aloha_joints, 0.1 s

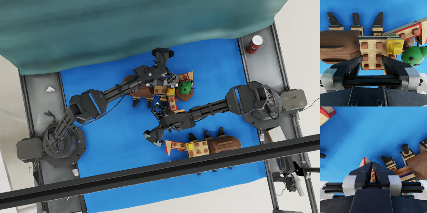R joints 1 26 -1 -17 70 -27, 39 -31 67, 29 -11 -95, 71 69 14, 0. L joints 20 35 -25 -1 78 -54, 176 -19 108, 3 -1 -100, -26 -97 0, 45. Camera -193 47 1399, 20 -3 -98, -18 -98 0
[0.357, 0.607, -0.434, -0.011, 1.367, -0.940, 0.67, 0.009, 0.449, -0.026, -0.290, 1.223, -0.477, 0.00]

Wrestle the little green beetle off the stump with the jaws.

[0.315, 0.610, -0.431, -0.033, 1.374, -0.935, 0.00, 0.018, 0.397, 0.030, -0.306, 1.213, -0.504, 0.00]
